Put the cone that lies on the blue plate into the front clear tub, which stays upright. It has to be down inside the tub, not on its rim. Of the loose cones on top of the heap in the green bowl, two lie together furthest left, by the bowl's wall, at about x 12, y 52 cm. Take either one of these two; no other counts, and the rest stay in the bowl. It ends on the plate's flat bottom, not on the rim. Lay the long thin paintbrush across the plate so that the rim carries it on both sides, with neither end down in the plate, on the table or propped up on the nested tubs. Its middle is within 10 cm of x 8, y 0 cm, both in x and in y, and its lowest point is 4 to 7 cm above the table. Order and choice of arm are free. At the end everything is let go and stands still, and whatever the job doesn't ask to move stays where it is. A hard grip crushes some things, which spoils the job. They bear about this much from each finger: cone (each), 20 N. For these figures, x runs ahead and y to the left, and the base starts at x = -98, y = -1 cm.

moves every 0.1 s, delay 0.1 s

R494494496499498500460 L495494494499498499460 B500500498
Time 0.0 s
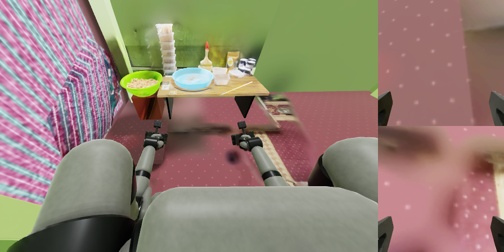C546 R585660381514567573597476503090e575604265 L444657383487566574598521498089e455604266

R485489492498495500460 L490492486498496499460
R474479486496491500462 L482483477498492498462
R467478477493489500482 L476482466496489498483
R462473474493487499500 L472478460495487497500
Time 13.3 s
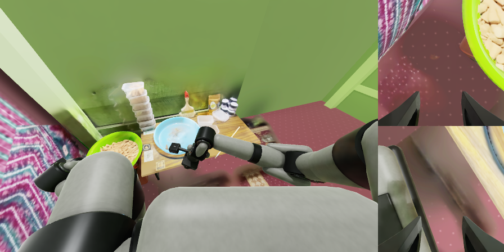C546 R495646317473596509529499596037e578586285 L379644294458589520551505586038e461614246

B518505494
B519505495
B519506495
B519506494
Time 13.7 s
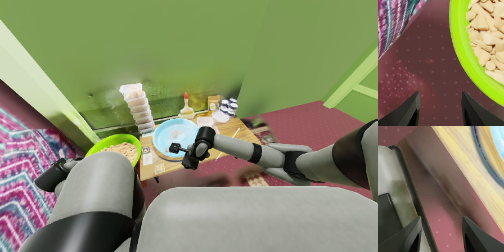C545 R500640327473596509529499596037e583580296 L383639305458589520551505586038e466609257

B519506494
B519505494
B518505494
B518505494
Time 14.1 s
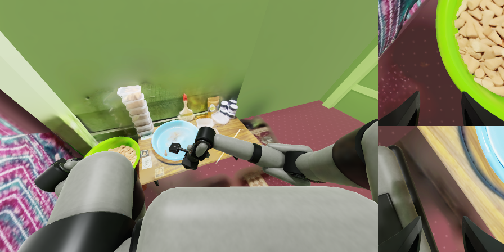C545 R496640321473596509530499595037e579580288 L380639300458589520552505585038e461609250

B518505494
B519505494
B519505494
B519505494
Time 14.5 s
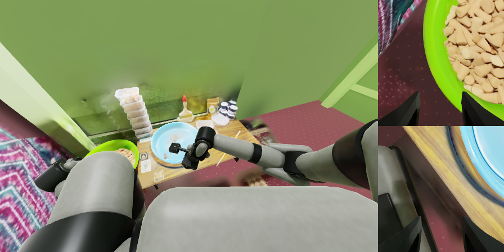C545 R494638323473596509529499596037e578578292 L378637301458589520551505586038e461607253

B519505494
B519505494
B519505494
B519505494
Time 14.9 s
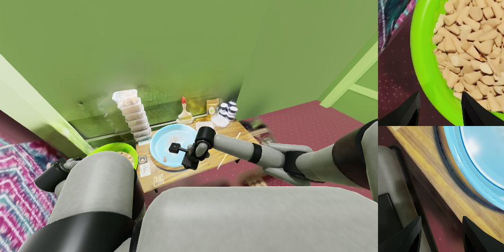C546 R501638318473596509530499596037e584578287 L384637297458589520551505586038e467607248

B519505494
B519505494
B519505494
B519504494
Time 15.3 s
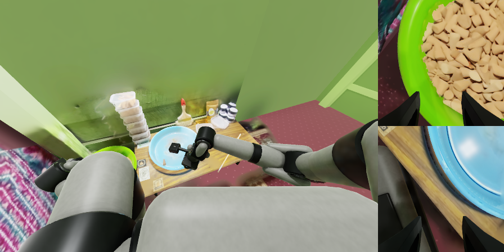C545 R496640321473596509529499596037e580580289 L380639298458589519551505586038e463609250

B519504494
B519504494
B519505494
B519505494
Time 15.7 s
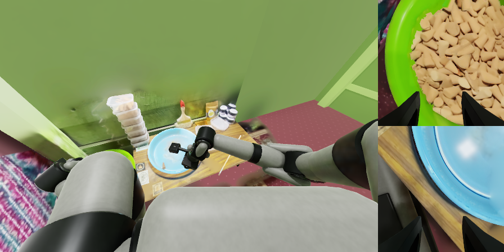C545 R500643321473596509529499596037e584583289 L384641298458589519551505586038e466611250

B519505494
B519505494
B519505494
B519505494
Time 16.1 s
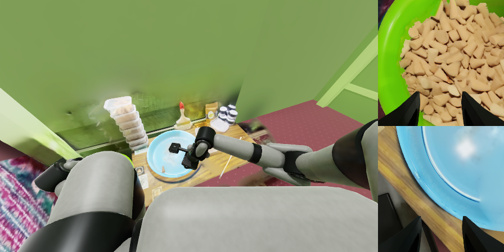C545 R497640322473596509530499596037e581580290 L381639300458589520552505586038e463609252

B519504494
B519504494
B519504494
B518505494
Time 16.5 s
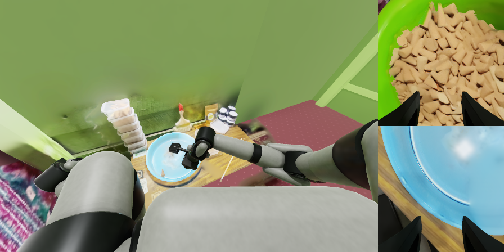C545 R496638322473596509530499595037e579579289 L380637301458589520552505585038e461607252

B518505494
B519505494
B519505494
B519505494
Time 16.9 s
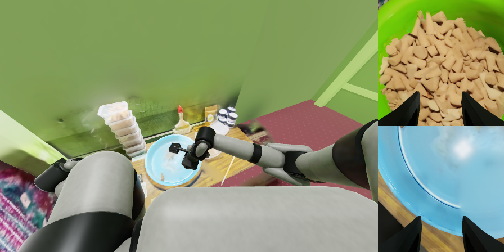C545 R496641320473596509529499596037e579581288 L380639298458589520551505586038e462609249

B519505494
B514503496
B509502498
hold
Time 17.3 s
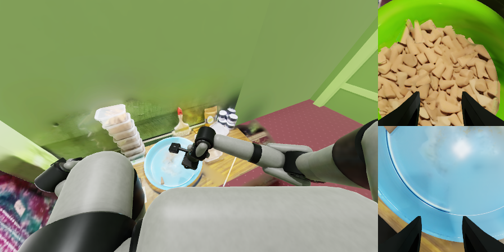C545 R496637326473596509529499596037e579577294 L380636303458589520551505586038e462606255

hold
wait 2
R492503499499503500491 L495504499
R483507497498506501491 L491509498500499499500
R472512493496510503494 L485514498501499498500
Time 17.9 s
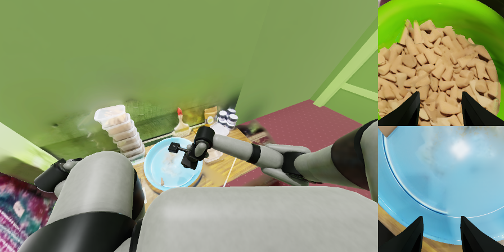C545 R494637326473596510531499595031e577580293 L379637302459589518551506586038e461606255

R467515489494511504500 L482516499501499497500
R469514490495510504500 L483513499e491495507
R469513491495510503500 L483512500501499499500e493495510
R468514493495512503500 L482512502502498498500
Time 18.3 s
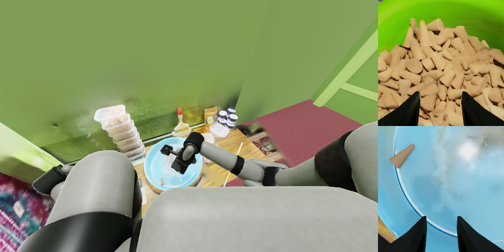C545 R483643323470595509544506590028e565591286 L373645300462591517550505587038e457604255

R467513492495511503500 L484516500502498497500
R468512490495510504500e461517472 L481511497501498499500
R473510494496509503500e465513474 L484509499
R476508491495507504500 L486506500501499499500
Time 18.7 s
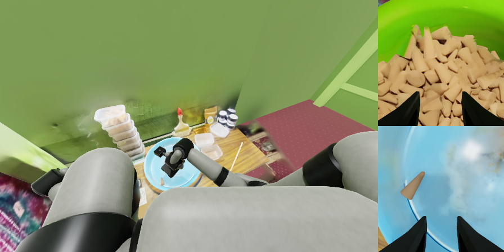C545 R472649322469594510557510582028e551598277 L367652300465592518548501588038e453603257

R484505491496504503500 L491503501
R489504497498504502500 L492502502
R489505499498505501500 L492502502
R490504499498504501500e482502487 L493503500e497496507
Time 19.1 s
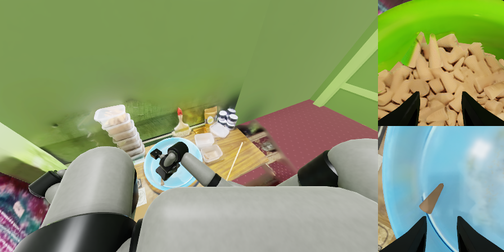C545 R466651319466594507561516578028e544600272 L364654299466592518547500588038e450602258

R491503498499503501500e483502486 L494502501501500499500e498496508
R493501496498502502500e492500493 L497499504e498497506
R496499497e499498501 L500499503e499498502
R497501498499501500500 L498499502
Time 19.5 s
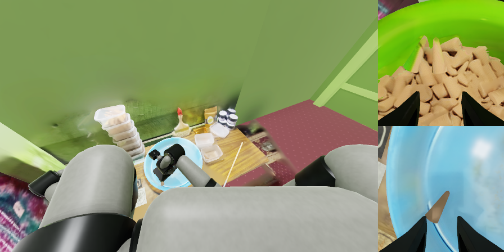C545 R463652318465593508564517575028e539601269 L362656299466593518547500588038e449601259

R498501501 L498499501
Re499498502 L498499501e499498501
R496500501499502501500 L497499502
R497501500e498498501 L498499502e498498502
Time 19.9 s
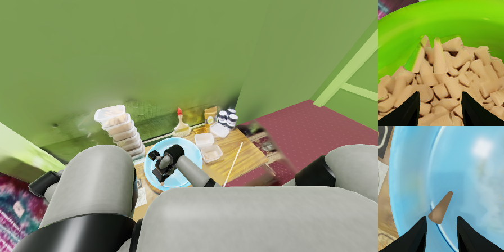C545 R462653318466594507564517575028e539601269 L362656299467593518547500588038e449601259

R498499501e500498503 L498498502e498498501
R496500499499501500500 L497499502
R496502500499502500500 L496500502
R496500501 L497499502
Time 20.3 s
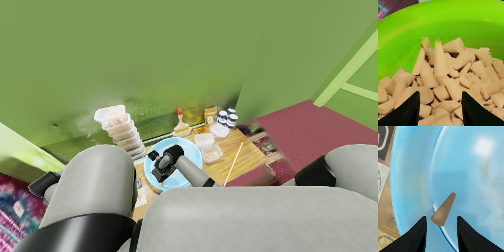C545 R461653317466594507565518574028e538601269 L361657298467593518547500588038e449601259

L498497503
L498497503
L499497503
L499498503
L499498503
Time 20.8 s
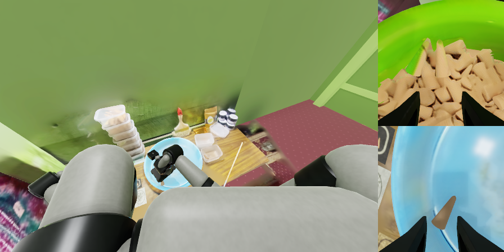C545 R460653318465594507566519573028e538601269 L361657299466592518547500589038e448600259

L499498502
hold
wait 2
R502507498498499498500 L497505501
R504514497496498496500 L494511503
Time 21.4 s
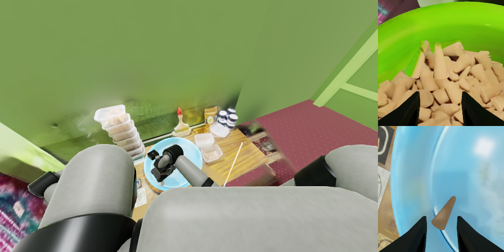C545 R460654318466594507566519573028e537600270 L360657299466592519547499588038e448600260

R504517497496498495500 L493515504499500499500
R502512501496498496500e490495505 L493514505
R498505502e491496501 L494507503
R498504501 L496505502
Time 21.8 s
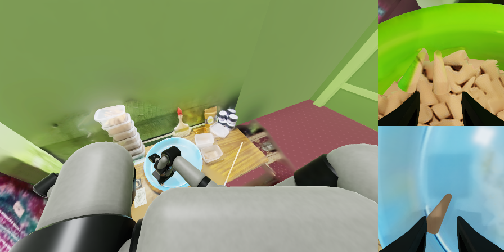C545 R462661317472596502566518573028e536599271 L358663300467593518546499589038e445598262

R498507496 L496507502
R500506497 L497506502
R499505498 L497504502
R499505499 L496503502
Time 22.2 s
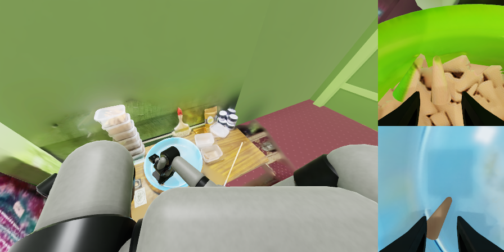C545 R462663317472596501566518573028e534599272 L357666301467593518546499589038e444597263

R499506498 L497505501
R499503500 L499503501
R499504500 L498503500
R499506500 L498503502
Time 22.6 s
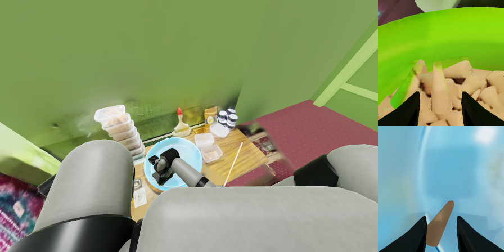C545 R461665317472596501566519573028e534599272 L356668302467593518546499589038e442596264

R499504500 L498503501
R499500501500500500495 L499501500500501500495
R501500500500500500495 L499499500500501500495
R501500500500500500495 L499498499499500500495
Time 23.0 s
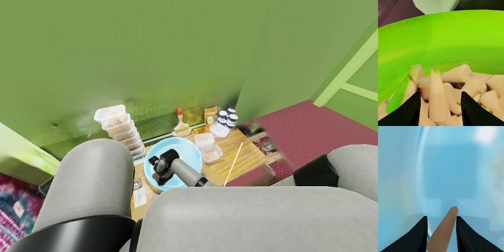C545 R461666316472596501566519573026e534599272 L356669302467593519546498589037e442596265

R500500500500500500495 L500499500499500500495
R500500500500500500495 L501500499499500500495
R500499499500499500495 L500499499499500500495
R500499499500499500495 L500499499499500500495
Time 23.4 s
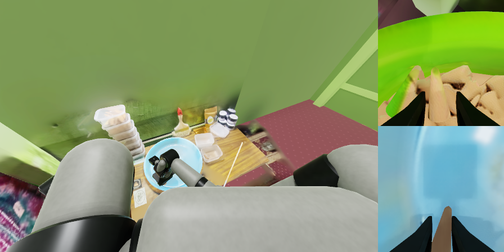C545 R461667317472596501566518573017e533599272 L355669302468593519547498588027e441595265

R500499500500500500495 L500499499500500500495
L500499500500500500495
L500499500500500500495
L500499500500500500495
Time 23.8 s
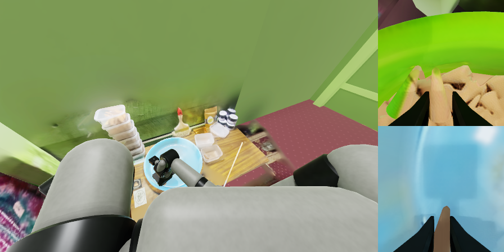C545 R461667317472596501566519573014e533599272 L355669302468593519547499588020e441595265

hold
hold
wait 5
R501493502501498501500 L504491498
R502487504502496502500 L507483497
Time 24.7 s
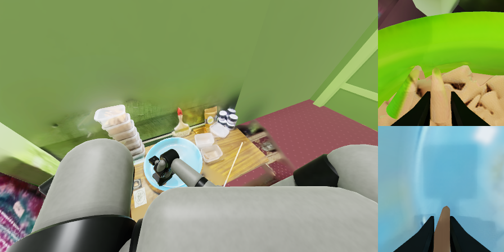C545 R461666317472596501566519573014e534599272 L355669302468593519547499588018e442596264

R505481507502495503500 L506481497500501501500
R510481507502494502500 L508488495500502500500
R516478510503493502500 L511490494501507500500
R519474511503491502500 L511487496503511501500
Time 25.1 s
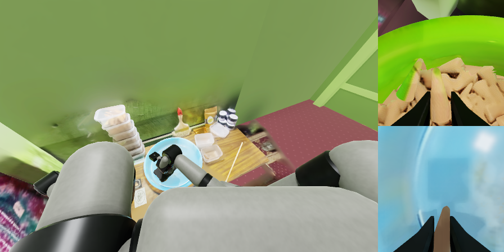C545 R463659320468595503560518578014e539598275 L357662302466592520550500587018e444598260

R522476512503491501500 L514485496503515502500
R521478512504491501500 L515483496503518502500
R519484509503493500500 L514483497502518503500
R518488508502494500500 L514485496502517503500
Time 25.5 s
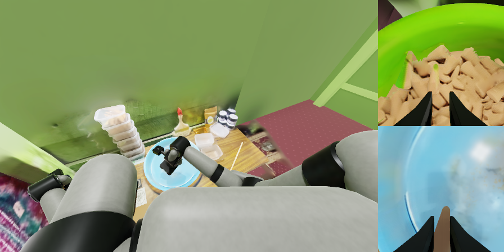C545 R470650325465594505551515585014e549596281 L362655301468590530567499574015e445601247

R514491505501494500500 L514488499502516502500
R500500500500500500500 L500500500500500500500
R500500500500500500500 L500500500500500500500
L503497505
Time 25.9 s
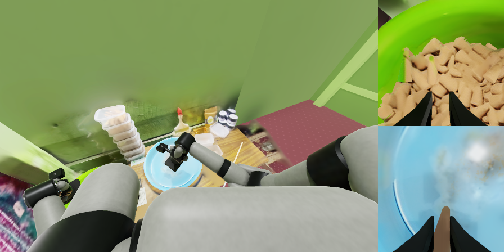C545 R474649327466594504548513587014e555594284 L364652300470589535576500565015e444600237

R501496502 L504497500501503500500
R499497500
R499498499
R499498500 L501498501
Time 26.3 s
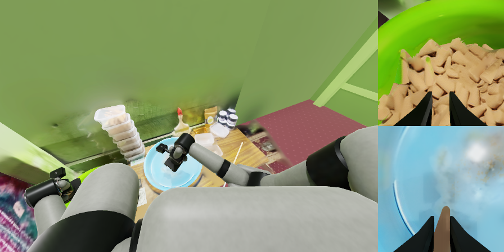C545 R474649327466594505548512587014e554594284 L365652301470589535577500564015e445600237

R505497503500497500500 L500500501501500500514
R512498505500494499500 L500502500501500500514
R525498513502489498500 L500504499501500500509
R532497516502486497500 L500506497501499500500
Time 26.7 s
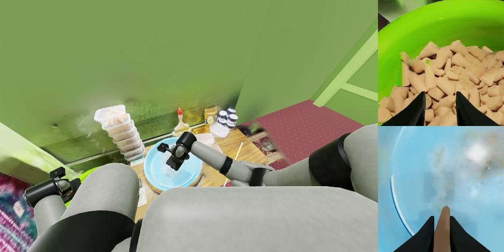C545 R477649329466594503542513590014e558591287 L364652301469588536577501564028e445600237

R526498514502491496500 L501505498
R525497515503491497500 L501506498
R526499512502487498500 L499506498501500500500
R530499514502489496500e522463519 L500506498
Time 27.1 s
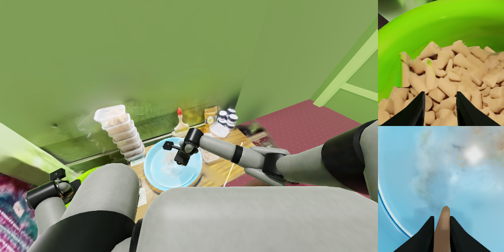C545 R486648333467595500527509596014e568581296 L364654301469587537577500564028e445601237

R534498521503490495500e519462518 L500507497501499500500
R532497517502486496500 L500508497502499501500
R528497515502489497500 L501508497
R533498520503490496500 L501508497
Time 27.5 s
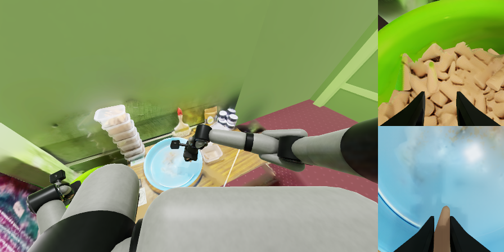C545 R497647339471596497510506599014e576567302 L363656300468586539577499564028e446601236

R533499517503487496500 L500507497501499500500
R531499515503489496500 L500505498
R532498519503489496500 L500505497
R532498517502486496500 L500506496500499500500
